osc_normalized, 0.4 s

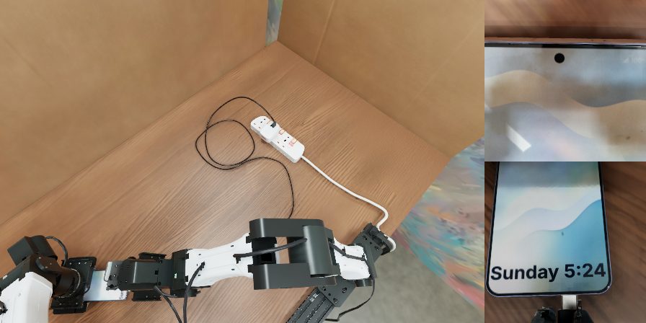R 367 173 37, 48 52 -70, 73 -68 0, 10. L 441 272 18, 4 6 -100, 76 -66 -1, 75. Camera 147 0 773, 33 -32 -89, -69 -72 0

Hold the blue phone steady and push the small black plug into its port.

[0.015, 0.013, 0.004, 0.004, -0.003, -0.006, 1.00, 0.000, 0.000, 0.000, 0.000, 0.000, 0.000, -0.50]
